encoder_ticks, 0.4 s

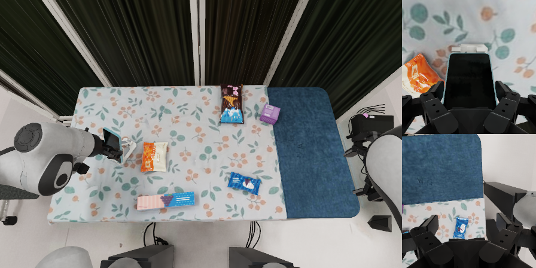R joints -8 -41 -13 -149 -7 106 31, 303 -373 336, -3 3 -100, -100 2 3, 85. L joints -71 -27 100 -155 47 165 150, 434 338 108, 27 -15 -95, 48 88 -1, 75. Camera 164 -9 867, 40 2 -92, 3 -100 -1
1959,1579,1905,352,1965,3255,2400,85,1235,1736,3186,283,2585,3924,3753,75

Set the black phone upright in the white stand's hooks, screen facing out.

1959,1579,1905,352,1965,3255,2400,85,1231,1735,3190,284,2586,3924,3753,85
